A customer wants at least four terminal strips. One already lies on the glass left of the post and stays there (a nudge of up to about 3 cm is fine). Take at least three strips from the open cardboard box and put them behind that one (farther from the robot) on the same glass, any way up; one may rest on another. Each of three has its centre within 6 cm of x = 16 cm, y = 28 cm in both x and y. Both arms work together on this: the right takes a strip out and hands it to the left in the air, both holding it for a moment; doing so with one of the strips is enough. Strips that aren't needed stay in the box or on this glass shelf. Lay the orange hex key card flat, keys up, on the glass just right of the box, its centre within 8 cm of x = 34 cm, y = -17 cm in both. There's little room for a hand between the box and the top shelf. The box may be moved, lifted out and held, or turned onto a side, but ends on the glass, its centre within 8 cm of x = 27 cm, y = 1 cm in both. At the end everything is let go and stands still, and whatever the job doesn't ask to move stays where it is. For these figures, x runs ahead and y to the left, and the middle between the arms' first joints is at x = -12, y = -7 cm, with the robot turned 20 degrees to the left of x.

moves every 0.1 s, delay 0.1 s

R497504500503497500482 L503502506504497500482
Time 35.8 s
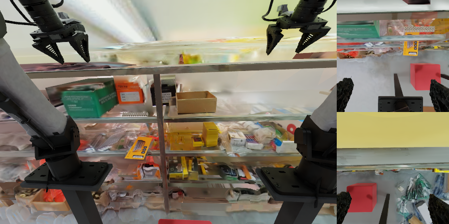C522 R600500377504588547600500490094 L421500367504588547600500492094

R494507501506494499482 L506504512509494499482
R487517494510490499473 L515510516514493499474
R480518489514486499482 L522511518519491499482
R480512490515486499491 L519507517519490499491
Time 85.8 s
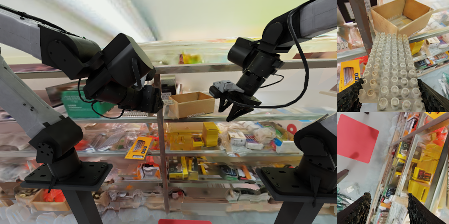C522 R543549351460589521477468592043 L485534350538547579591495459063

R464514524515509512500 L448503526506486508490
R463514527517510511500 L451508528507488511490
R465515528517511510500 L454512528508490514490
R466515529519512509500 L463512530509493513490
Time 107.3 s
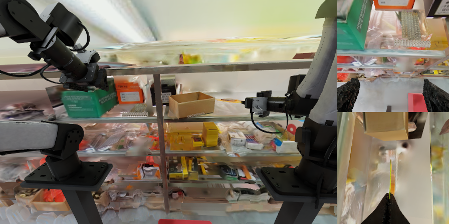C522 R580549392445517582499402519002 L434524367503567574600500497078

R497524506501497499500
R498518505503497499500
R498518504502497500494
R498516503
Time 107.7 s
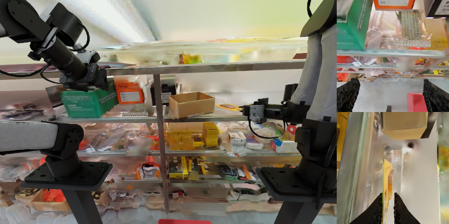C522 R580558393445518582497402520013 L434524367503567574600500497078

R498514503
R499513499500498501506
R501513496499498501506
R504511490498498502506
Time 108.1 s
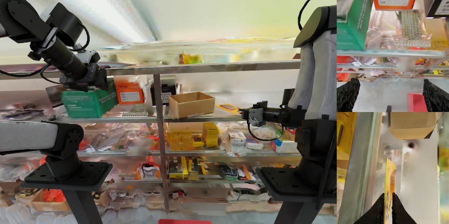C522 R580560394445517582495402517012 L434524367503567574600500497078

R506511484497497503500
R508509477494499505510
R505507471491500507509
R501496466487503512515
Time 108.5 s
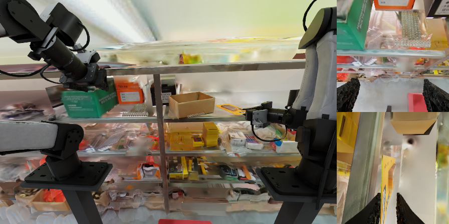C522 R585560391449516584494401515022 L434524367503567574600500497078

R500486464484505515511
R499479463481507520510
R498482463476508526505
R494499466472506530500
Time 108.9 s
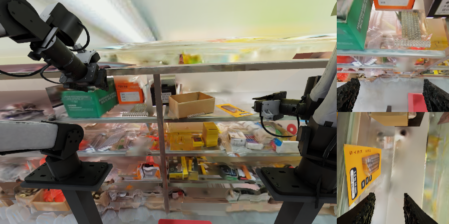C522 R589545384458514590493401512038 L434524367503567574600500497078

R491515470470504532500
R490524479473501530500
R490523487478499525500
R491521491483498521500
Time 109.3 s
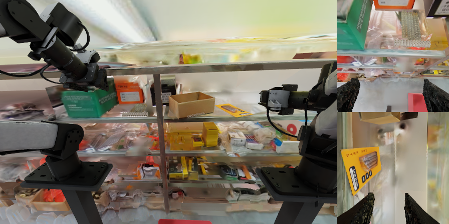C522 R590542377463520591506403524039 L434524367503567574600500497078

R493514494488498516500
R494509495491498514500
R495507496492498513500
R495506496492498512500
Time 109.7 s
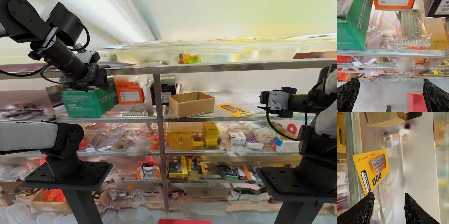C522 R589545376462523589512405530039 L434524367503567574600500497078

R495506496492498512500
R495505497493498511500
R496504497494498511500
R496504497494498510500
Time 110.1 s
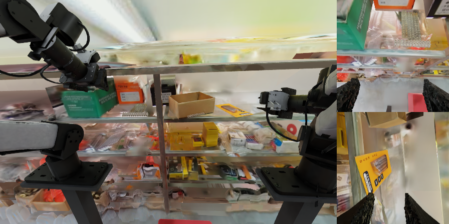C522 R589545376461524589513406531039 L434524367503567574600500497078

R496504497494498510500
R496504497494498510500
R496504497494498510500
R496504497494498510500
R495504497494497510500
R495505497495498509500
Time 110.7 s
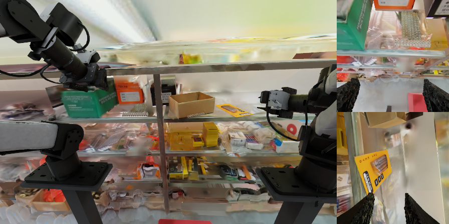C522 R589545376461525589516407533039 L434524367503567574600500497078

R496504498496498506500
R496503498497499505500
R497503498498499504500
R497503498498499503500
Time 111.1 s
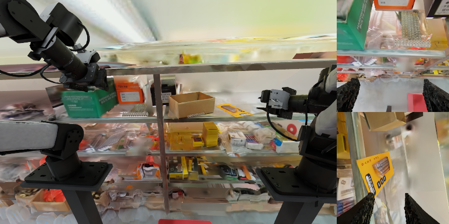C522 R588545376459525588519408535039 L434524367503567574600500497078

R497503498498499503500
R497503498498499503500
R498503499499499503500
R498503499499499503500
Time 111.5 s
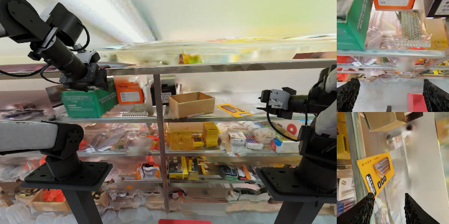C522 R588545376459525588519409535039 L434524367503567574600500497078

R498502499
R498501499
R498501499
R498501499
R498501499
R498501499
R498501499
R498501499
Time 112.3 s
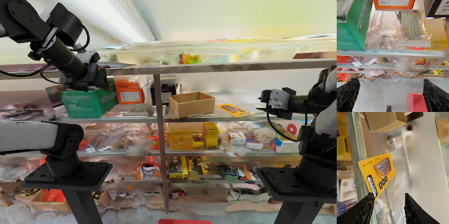C522 R588546376458525587521409536039 L434524367503567574600500497078

hold
hold
hold
hold
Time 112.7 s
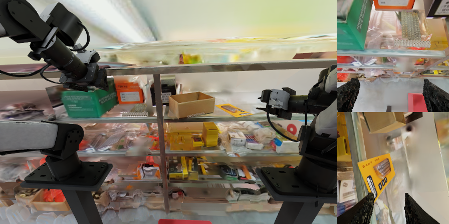C522 R588546376458525587521409536039 L434524367503567574600500497078

done
